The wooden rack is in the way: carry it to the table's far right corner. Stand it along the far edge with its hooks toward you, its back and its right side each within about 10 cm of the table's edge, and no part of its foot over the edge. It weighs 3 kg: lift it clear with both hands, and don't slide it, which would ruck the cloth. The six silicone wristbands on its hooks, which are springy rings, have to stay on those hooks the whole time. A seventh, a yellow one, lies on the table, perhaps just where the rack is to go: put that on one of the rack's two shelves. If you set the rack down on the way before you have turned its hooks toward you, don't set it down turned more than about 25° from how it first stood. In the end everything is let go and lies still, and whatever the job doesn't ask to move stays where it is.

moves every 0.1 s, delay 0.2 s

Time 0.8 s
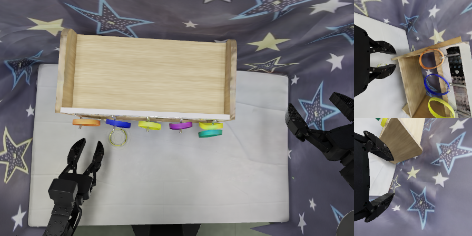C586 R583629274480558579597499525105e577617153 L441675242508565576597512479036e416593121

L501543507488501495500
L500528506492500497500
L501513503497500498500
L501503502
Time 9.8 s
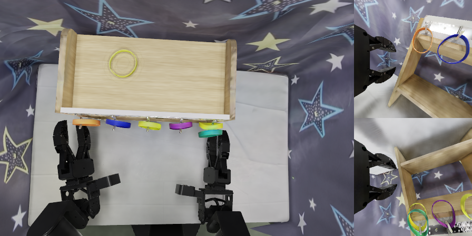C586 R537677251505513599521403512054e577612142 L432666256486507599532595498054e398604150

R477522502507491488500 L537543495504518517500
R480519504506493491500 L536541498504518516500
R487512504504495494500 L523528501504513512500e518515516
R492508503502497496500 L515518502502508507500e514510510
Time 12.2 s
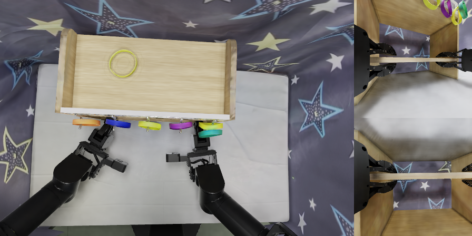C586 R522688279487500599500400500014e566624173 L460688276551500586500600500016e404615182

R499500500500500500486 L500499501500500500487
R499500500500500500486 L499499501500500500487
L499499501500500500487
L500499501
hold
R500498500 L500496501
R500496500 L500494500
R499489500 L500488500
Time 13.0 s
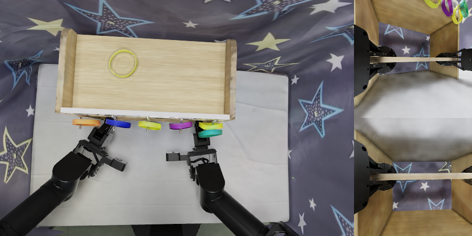C586 R522688279487500599500400500014e567623173 L460688276552501586499600499015e403614182

R499483500 L500482501
R501475501 L501474502
R502468502503500500490 L502468504503500498490
R509466499504500500490 L509467501504500498490
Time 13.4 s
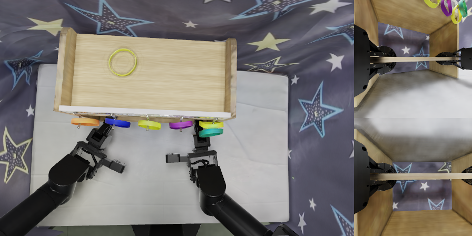C586 R522686277487504599500400504014e570623170 L460685274552504585498600496015e400612180

R515468495504501500490e524492491 L515470496504500498490
R524476490504502499490e525491489 L524476491503500498490
R529480489504502499490 L529481489503500498490
R522485494504502500490 L522486493503500498490
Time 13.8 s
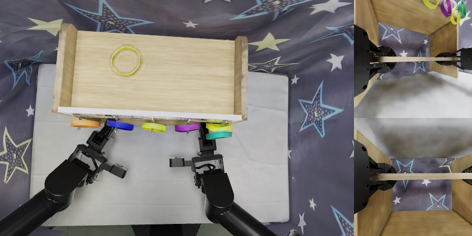C586 R527678274488504599500400504014e578620166 L465678271552503585498600497015e396610176

R525488497504503500490 L525488495503501498490
R531488497504503500490 L531489495503501499490
R535488496504503499490 L535489493503501498490
R536488499504503499490 L536490494503501498490
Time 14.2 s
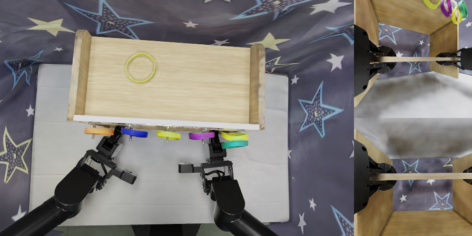C586 R538678270491504599501400504014e584617162 L475677267553504585498600497015e399612174

R538488500504503499490 L537490496503501498490
R533488502504503499490 L533490498503501498490
R534488504504503499490 L533490500504501498490
R537488505505503499490 L537490502504501499490
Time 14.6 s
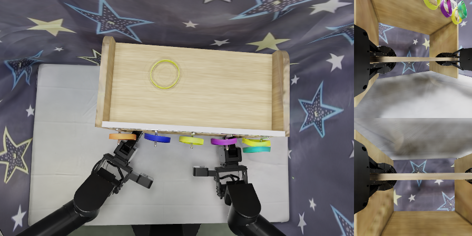C586 R550679267494505600501400505014e590613160 L487678264554504584499600496014e406616173

R536488505505503499490 L535489502503501498490
R535488506504503499490 L535489501503502498490
R538488506504503499490 L538490501504502499490e526510499
R534488507504503499490 L534490502504501499490e524509498
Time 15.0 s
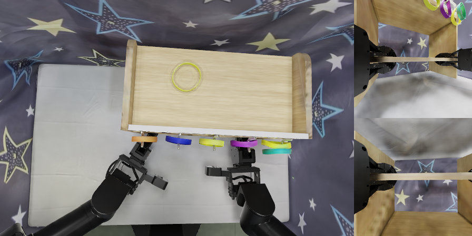C586 R563679266497504600501400504014e595610159 L500678263555504584499600496014e414619173

R534487506505503498490 L533490500503501498490
R536488504504503499490 L536491499502501498490
R533488505504503499490 L533490500502501498490
R529490506505502498490 L529492500503501498490
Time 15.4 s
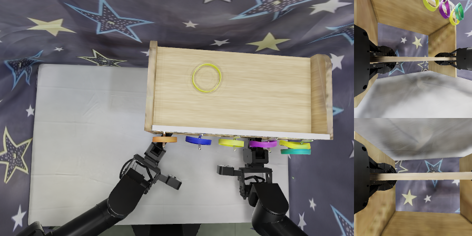C586 R576680265501505600501400505014e599608159 L512679262556504583498600497015e422622173

R527494505505502498490 L527497500504501499490
R523502505504502499490 L523504500503501498490
R516503507504501499490 L516505502504501498490
R510501508504501499490 L510503502503500498490
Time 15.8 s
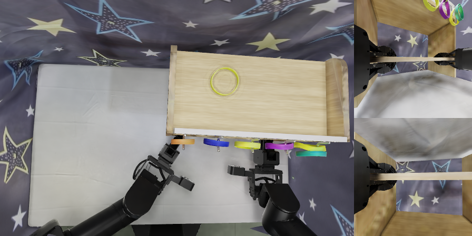C586 R585683264504504600501400504014e600607159 L522682261557504582498600497014e431624175

R507500508504501499490 L507501503503500499490
R505498509504500499490 L505500503503500499490
R504497509504500499490 L504498504503500498490
R504498508504501499490e493506504 L504498504
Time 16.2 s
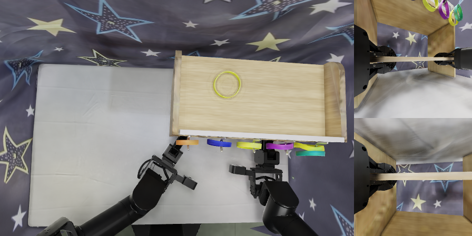C586 R586687264504504600501400504014e598609161 L523686261557503582498600497015e436625176

R504499507503501500490 L503499503e505500510
R504500506 L504499503e504500510
R504500505 L505499502
R504502504501501500540 L504500502501501500540
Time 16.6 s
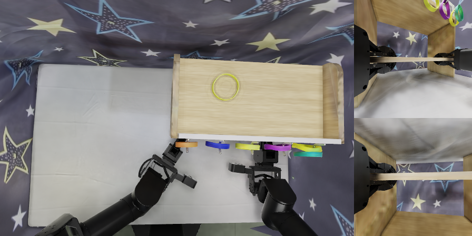C586 R587688266504501600500400501014e595611163 L523688261557501582500600499014e439625179

R503504503500501500540 L503502501500501500540
R502503502500500500534 L502503500500500500535
R501501500500500500516 L501503499500500500518
R502500500500500500505 L501502499499500500507
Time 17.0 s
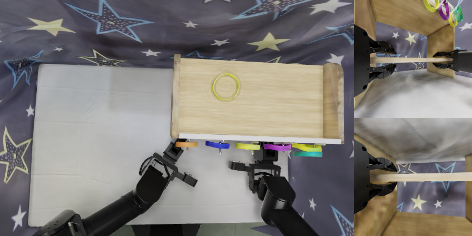C586 R587689267504500600500400500049e594612164 L524688262557500582500600501048e440625180

L500502500
L500502499
L499503499
L499503499
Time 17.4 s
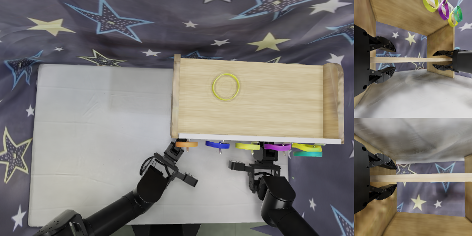C586 R587689267504500600500400500053e594612165 L524688262557499582500600500054e440625180

hold
hold
hold
R499500493 L497500494
